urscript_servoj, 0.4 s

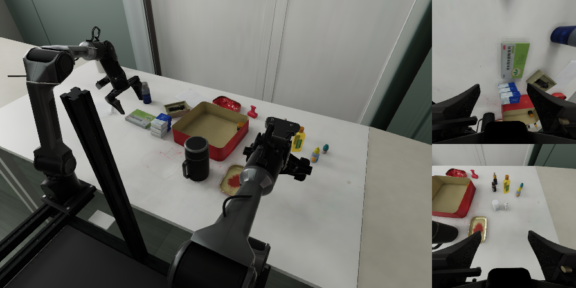R joints 1 47 -36 0 45 0, 228 -296 195, 64 0 -76, 0 -100 0, 97. L joints 12 108 -83 -17 69 -66, 376 335 113, 7 -23 -97, 99 -9 10, 98. Camera -285 -358 703, 67 32 -67, 43 -90 0
servoj([0.0218, 0.8119, -0.6352, -0.0031, 0.7819, 0.0066]) # right
rq_move(8) # right
servoj([0.2108, 1.8879, -1.4407, -0.3027, 1.2098, -1.1451]) # left
rq_move(6) # left

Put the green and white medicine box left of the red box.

rq_move(9) # right
servoj([0.2163, 1.8272, -1.3996, -0.2978, 1.2098, -1.1514]) # left
rq_move(5) # left
